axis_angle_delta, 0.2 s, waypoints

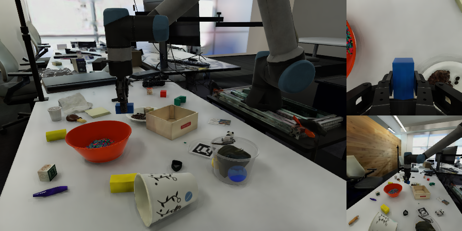R 595 -48 89, -1 0 -100, -31 -95 0, 28. Camera 731 689 358, -37 -84 -39, -92 40 0

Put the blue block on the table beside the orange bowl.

position: 0.3 -0.2 -0.2; rotation: -0.27 -0.65 0.71 0.3; gripper: 0.0
